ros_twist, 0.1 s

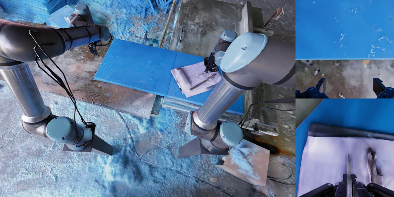R 487 -427 54, 0 0 -100, -87 -49 0, 9. L 628 374 84, 0 0 -100, -97 25 0, 88. Camera -162 5 908, 44 -1 -90, 2 -100 2

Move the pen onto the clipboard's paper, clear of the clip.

right_twist: {linear: {x: 0.007, y: 0.004, z: -0.006}, angular: {x: 0.00, y: 0.00, z: 0.03}}
right_gripper: {position: 0.000}
left_twist: {linear: {x: 0.000, y: 0.000, z: 0.000}, angular: {x: 0.00, y: 0.00, z: 0.00}}
left_gripper: {position: 0.088}
